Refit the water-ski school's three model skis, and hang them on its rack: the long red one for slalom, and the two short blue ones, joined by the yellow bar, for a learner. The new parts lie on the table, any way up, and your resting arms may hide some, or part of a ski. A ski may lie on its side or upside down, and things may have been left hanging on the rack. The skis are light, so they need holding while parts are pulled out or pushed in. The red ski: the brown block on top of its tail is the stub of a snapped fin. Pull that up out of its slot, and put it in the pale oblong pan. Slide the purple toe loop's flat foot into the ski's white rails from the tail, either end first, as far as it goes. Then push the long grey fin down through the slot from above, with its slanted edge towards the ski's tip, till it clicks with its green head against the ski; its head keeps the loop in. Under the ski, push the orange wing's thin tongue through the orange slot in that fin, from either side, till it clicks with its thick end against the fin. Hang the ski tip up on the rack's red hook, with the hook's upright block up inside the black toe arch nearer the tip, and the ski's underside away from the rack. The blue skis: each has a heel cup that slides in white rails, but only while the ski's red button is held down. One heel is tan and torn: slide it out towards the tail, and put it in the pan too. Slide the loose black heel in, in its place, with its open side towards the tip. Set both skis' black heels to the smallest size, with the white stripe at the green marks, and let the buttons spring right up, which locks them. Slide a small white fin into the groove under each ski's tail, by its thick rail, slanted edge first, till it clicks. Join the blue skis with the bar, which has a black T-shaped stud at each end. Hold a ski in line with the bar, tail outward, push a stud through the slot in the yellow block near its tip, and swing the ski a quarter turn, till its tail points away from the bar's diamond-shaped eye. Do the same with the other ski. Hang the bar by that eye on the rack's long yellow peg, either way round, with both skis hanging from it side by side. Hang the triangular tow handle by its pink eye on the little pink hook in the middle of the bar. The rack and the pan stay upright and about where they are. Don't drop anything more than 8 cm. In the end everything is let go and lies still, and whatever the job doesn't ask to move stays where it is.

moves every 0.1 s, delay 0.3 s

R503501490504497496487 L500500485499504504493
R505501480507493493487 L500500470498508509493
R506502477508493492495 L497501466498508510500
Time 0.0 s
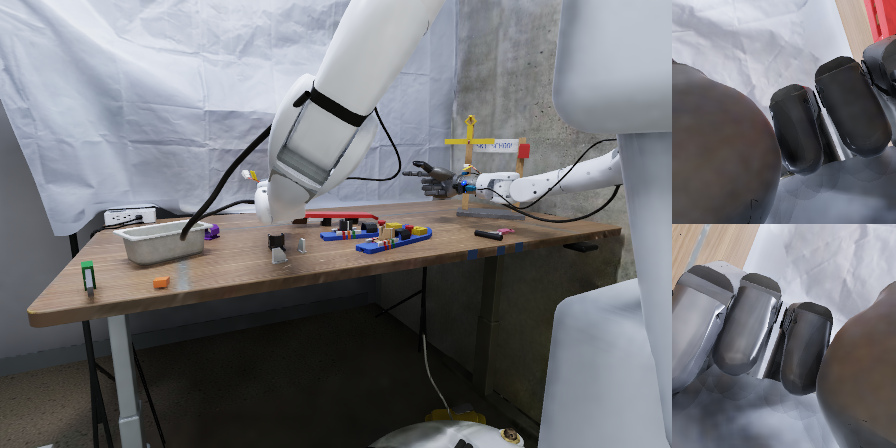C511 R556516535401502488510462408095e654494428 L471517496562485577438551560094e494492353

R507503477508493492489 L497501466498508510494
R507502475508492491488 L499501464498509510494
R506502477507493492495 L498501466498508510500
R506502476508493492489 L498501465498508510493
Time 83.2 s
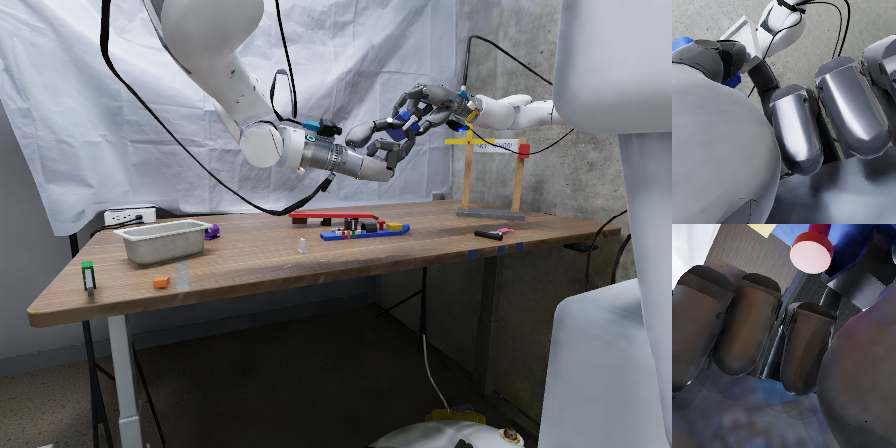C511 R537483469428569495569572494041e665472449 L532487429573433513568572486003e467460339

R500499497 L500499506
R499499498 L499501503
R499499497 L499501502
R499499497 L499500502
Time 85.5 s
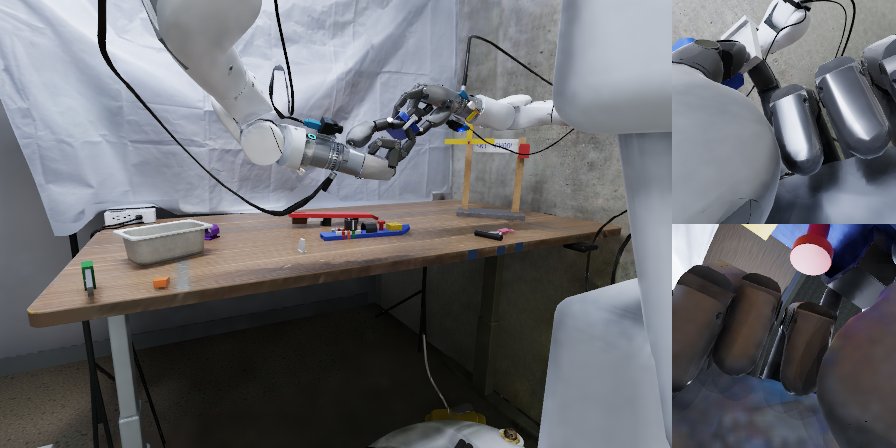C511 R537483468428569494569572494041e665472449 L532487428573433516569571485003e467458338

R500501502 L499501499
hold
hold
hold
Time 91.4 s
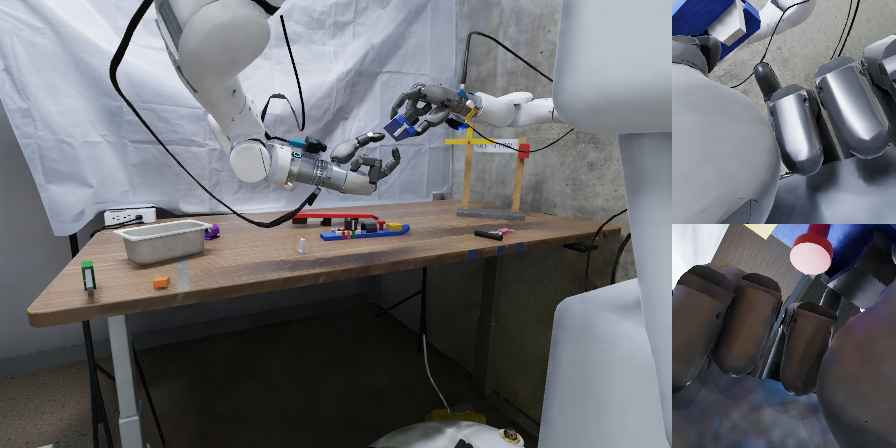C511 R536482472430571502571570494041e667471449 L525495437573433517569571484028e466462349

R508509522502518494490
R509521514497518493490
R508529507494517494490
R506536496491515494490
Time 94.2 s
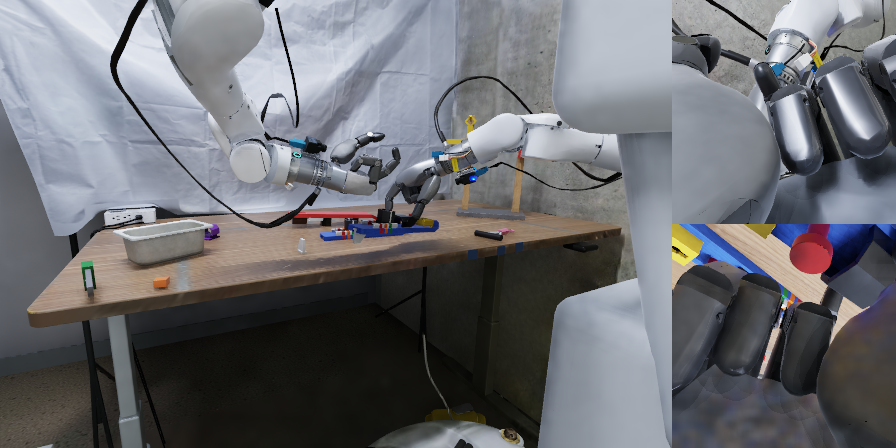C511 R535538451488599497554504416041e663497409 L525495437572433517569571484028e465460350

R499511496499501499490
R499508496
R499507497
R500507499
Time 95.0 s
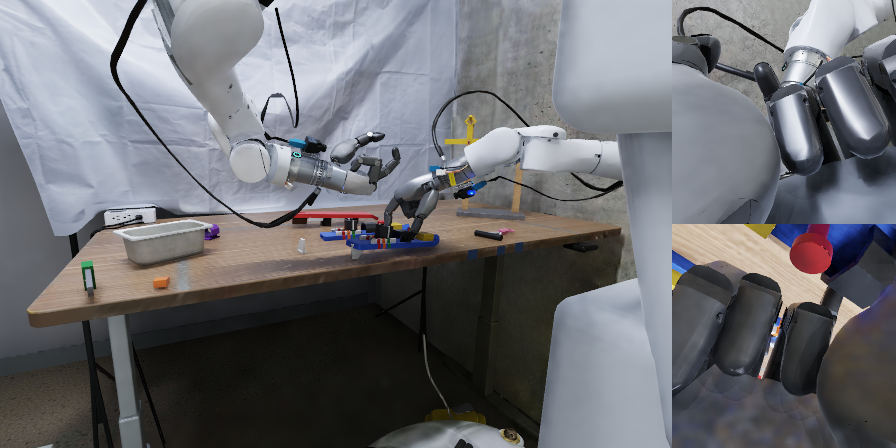C511 R535546449489599495552501415041e661499406 L524495437572433517569571484028e465460350

R500502498
R500502498
R500502498
R500502498
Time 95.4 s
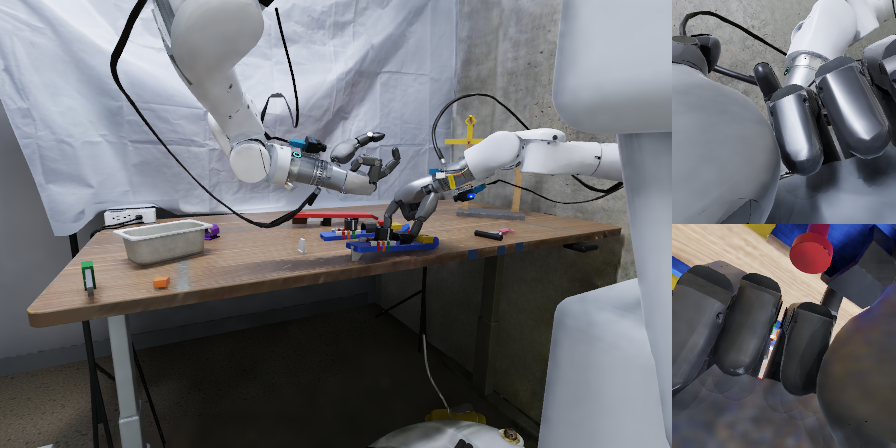C511 R535547449489599495552502415041e661499405 L524495437573433517569571484028e465460350

R500502498
R501502498
R501502498
R501502499
R501502499
R501502499
R501501499
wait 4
L499502500500500501500e500500501
L499506500501501503500e500500501
L498512501502501507500e500500501
L497518502504500510500e500499500
L494524503505500513500e499499500
L491529503506500516500e499498500
L488533505507501519500e499498500
L484537507509501522500e499498501
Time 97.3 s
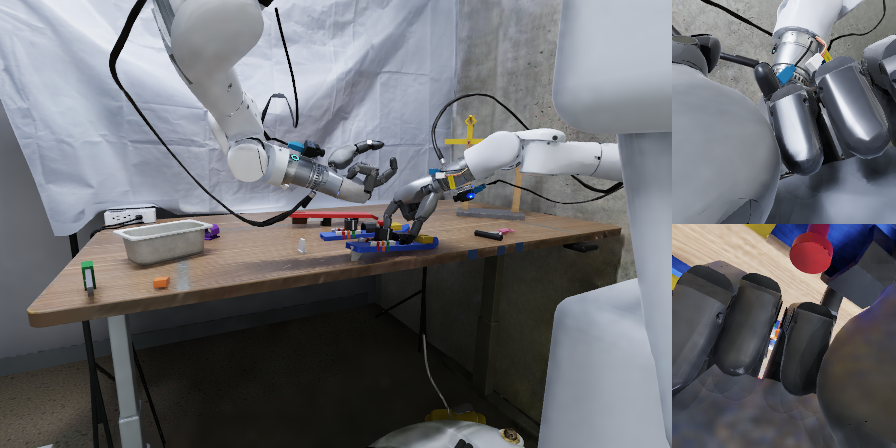C511 R534547449488599495552502415041e661499405 L524501437580441513560579486028e465460350

L478537510511501523500e499498500
L472538512512502525500e499497500
L466537515513502527500e499497500
L460535519514502529500e499496500
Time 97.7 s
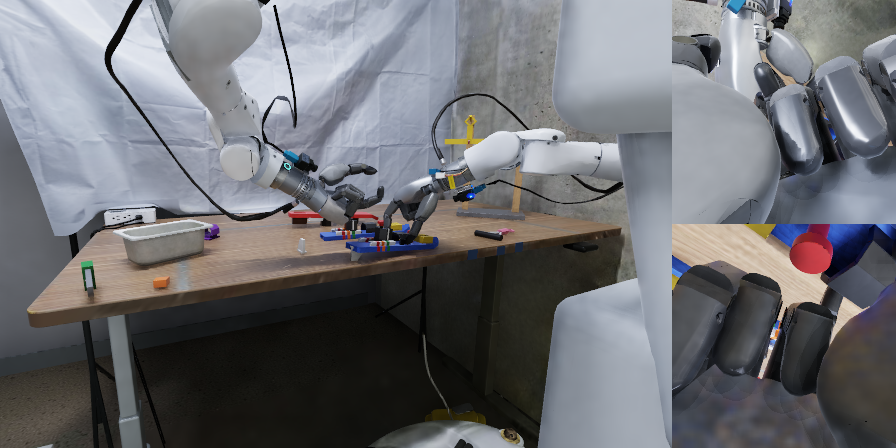C511 R534547449488599495552502415041e661499405 L518516439594465507535594495028e465459350

L455531522515503530500e499496499
L451524526517504531500e498496500
L448516529519505532500e498496499
L447509532520506532500e498496499
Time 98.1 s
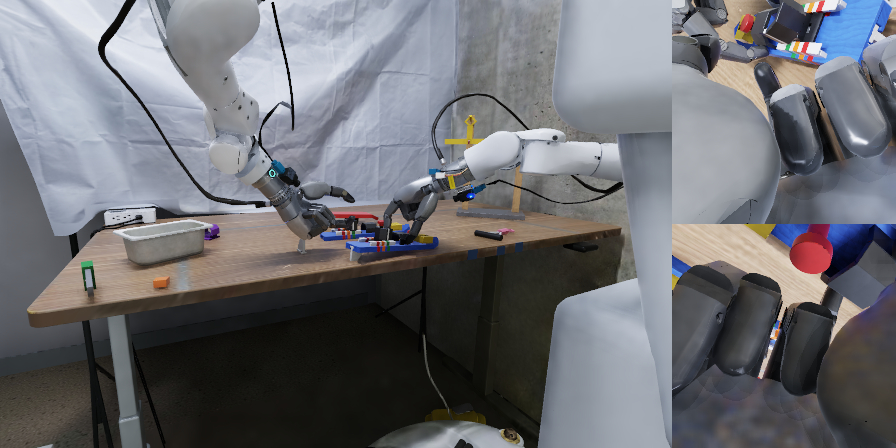C511 R534547449489599495552502415041e661499405 L504533445600504500496599513028e464458350

L449500534520507531500e498496500
L451492535521509531500e498496500
L455483536522511531500e498495499
L462475537522512531500e498495499
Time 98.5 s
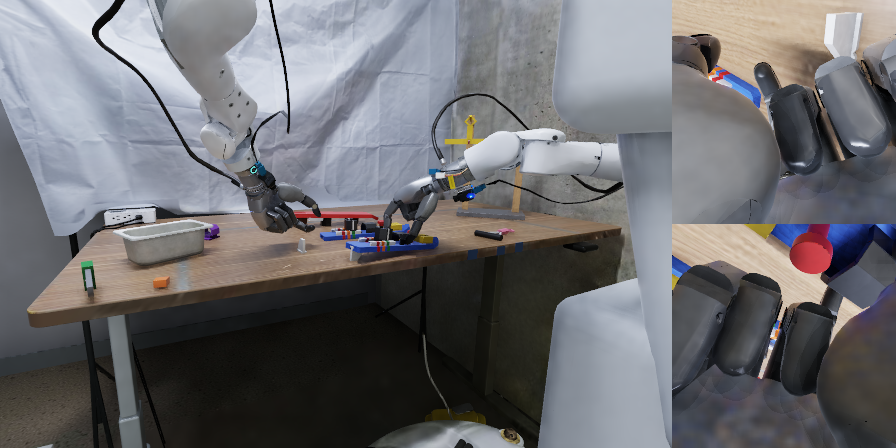C511 R534547449489599495552502415041e661499405 L482540457587549500455580540028e464456350

L470469535522514530500e498495499
L481465532521517528500e499496499
L490464528520518527500e499496500
L498464524520519526500e498495499
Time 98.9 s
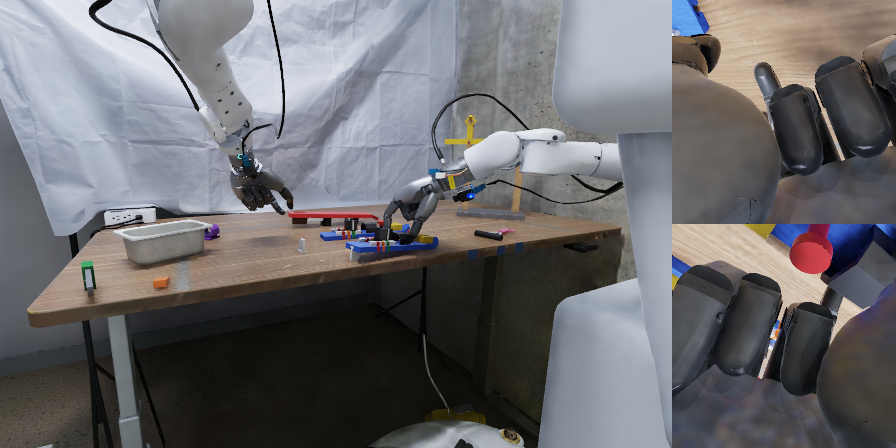C511 R534547449489599495552502415041e661499405 L464534471557581508437538568028e463455350

L507466519518521524500e498495499
L515471512515522522500e499496500
L519477506513523521500e499496500
L523484499512524520500e499495499
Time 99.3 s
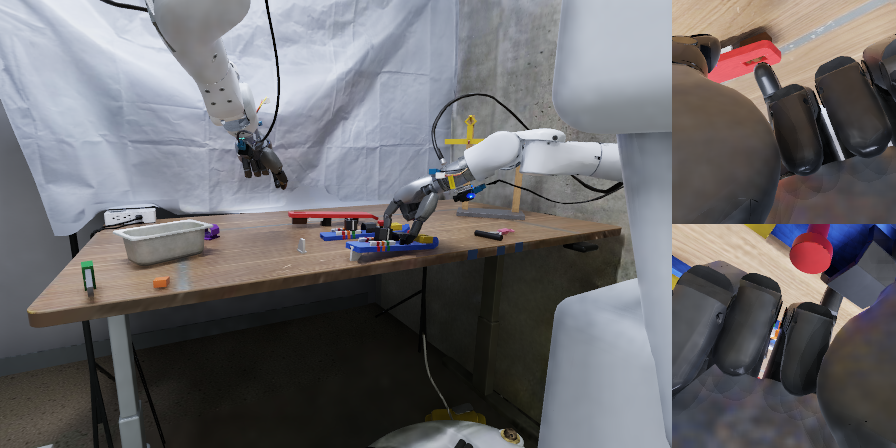C511 R534547449489599495552502415041e661499405 L461520482527594523452492588028e462453350

L525491493509524519500e499495499
L524498486506523517500e499495499
L524503481504523515500e499496499
L520508477502523514500e499496500
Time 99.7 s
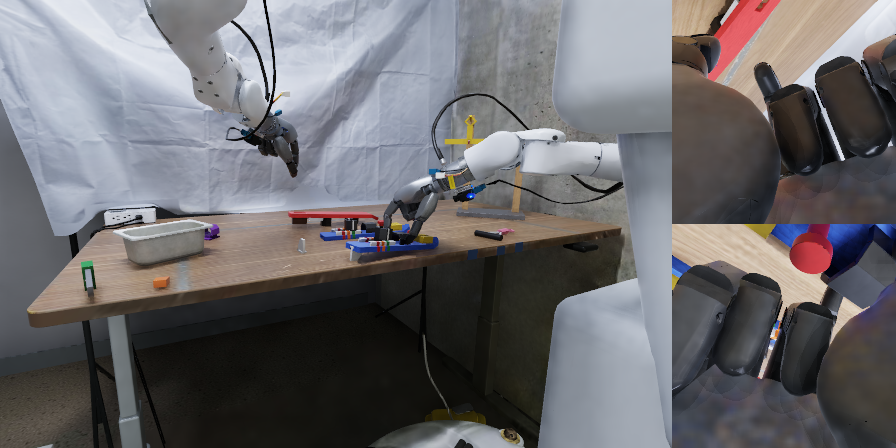C511 R534547449489599495552502415041e661499405 L470512484508594534491466594028e462451350

L516512474500521514500e499496500
L510515471498519512500e499496499
L507517468497518511500e499496499
L502518467495517510500e499497500
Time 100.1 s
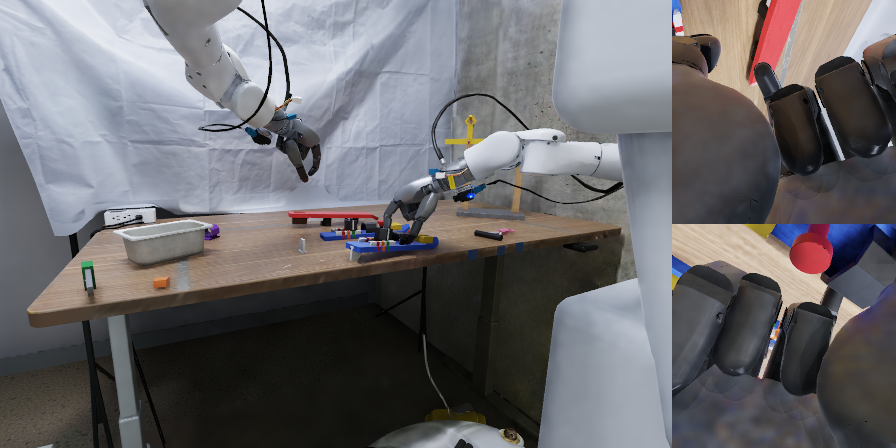C511 R534547449489599495552502415041e661499405 L479515475499593538530464589028e461450349

L497517468494515510500e499497500
L494516470494512509500e499497500
L492515472494510507500e499497499
L491513472494509506500e499497500
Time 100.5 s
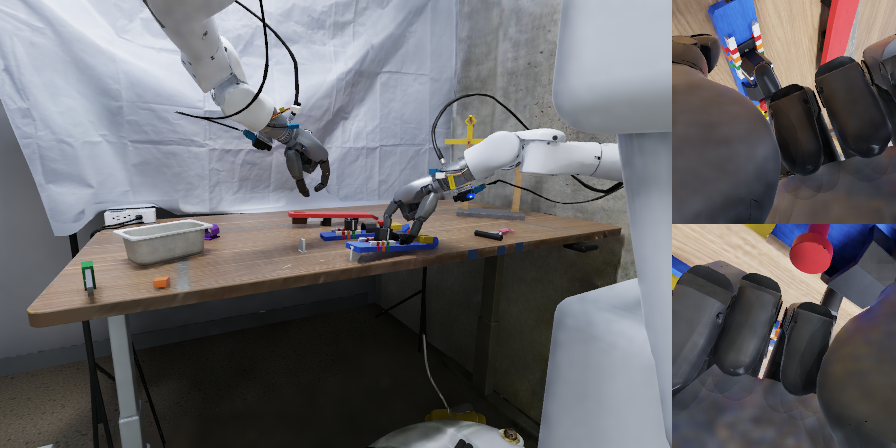C511 R534547449489599495552502415041e661499405 L482523462494594533556476579028e461448349

L490511475494508506500e499498500
L489510477494506505500e500498500
L492506483495505504500e500499500
L492505487496503504500e500499500
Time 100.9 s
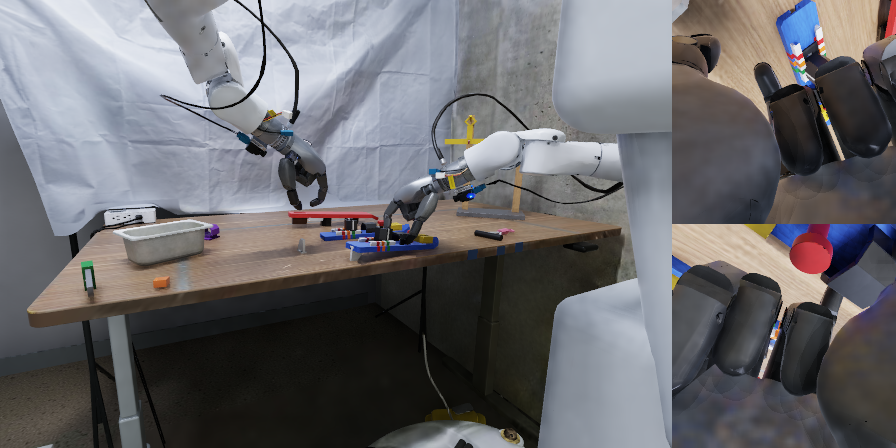C511 R534547449489599495552502415041e661499405 L479529450488596526569489571028e461447349

L493503491498502503500e500499499
L496501495e500499499
L498500498e500500500
hold
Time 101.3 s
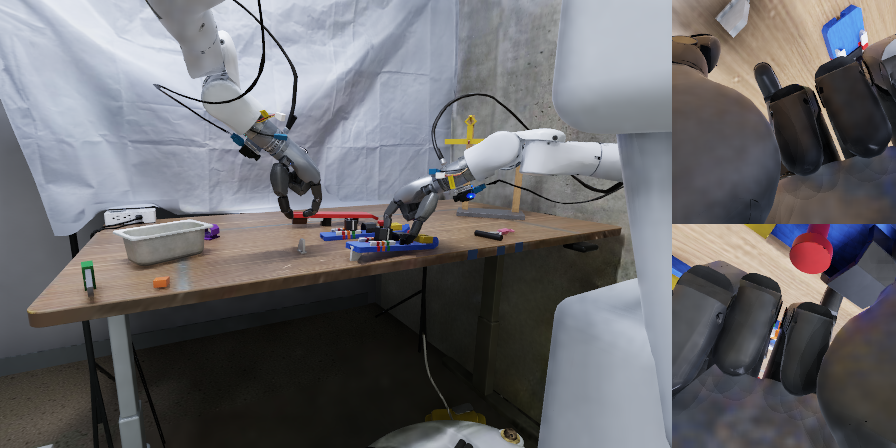C511 R534547449489599495552502415041e661499405 L476533443484597520574498567028e461447349

hold
hold
hold
hold
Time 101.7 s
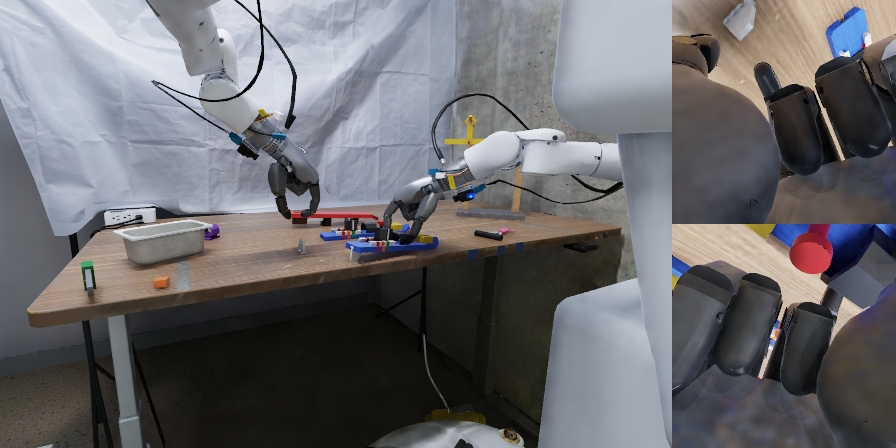C511 R534547449489599495552502415041e661499405 L475533442483597520575499566028e461447348

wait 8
L500508500
L500515500
L501517499
L501515498
L501512499
L500510499
L500509499
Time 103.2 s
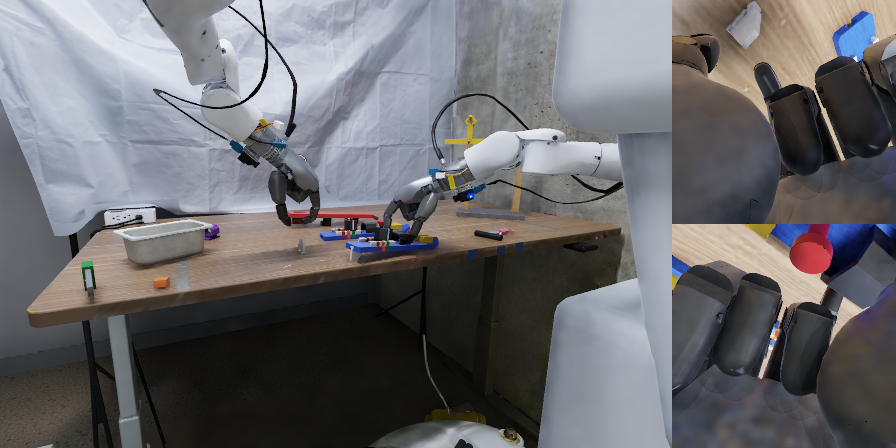C511 R534547449489599495552502415041e661499405 L475537442483596520575499566028e461449349

L500509499
L501509499e503510502
L501508499e503509501
L501503500
